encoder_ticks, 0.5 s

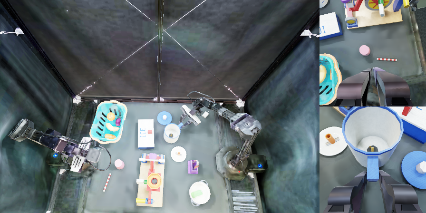R joints -57 14 21 45 68 62, 221 -151 86, -41 50 -76, 77 64 0, 17. L joints -20 -46 23 3 90 -10, -50 297 305, -7 -39 -92, -98 19 0, 0. Camera -229 5 1247, 44 -1 -90, 2 -100 2
1400,2202,2287,2559,2821,2749,17,1817,1528,2308,2086,3072,1934,0

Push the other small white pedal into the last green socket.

1399,2203,2287,2561,2824,2747,36,1817,1528,2308,2086,3072,1934,0
